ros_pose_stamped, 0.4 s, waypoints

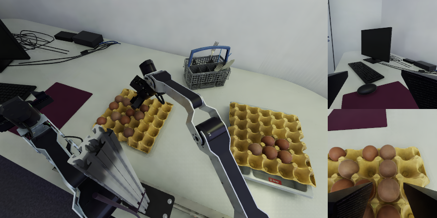R 343 233 83, 4 64 -76, 100 -6 0, 50. L 89 539 225, 34 94 -2, 94 -34 2, 88. Camera -61 -66 627, 58 22 -79, 35 -94 0
right_pose: {position: {x: 0.3434, y: 0.2326, z: 0.0832}, orientation: {x: -0.684, y: -0.644, z: -0.250, w: 0.236}}
right_gripper: {position: 0.0500}
left_pose: {position: {x: 0.0886, y: 0.5391, z: 0.2255}, orientation: {x: -0.579, y: -0.416, z: -0.579, w: 0.396}}
left_gripper: {position: 0.0878}

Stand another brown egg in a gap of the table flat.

right_pose: {position: {x: 0.4211, y: 0.1346, z: 0.1132}, orientation: {x: -0.746, y: -0.565, z: -0.280, w: 0.215}}
right_gripper: {position: 0.0497}
left_pose: {position: {x: 0.0885, y: 0.5389, z: 0.2257}, orientation: {x: -0.579, y: -0.416, z: -0.579, w: 0.397}}
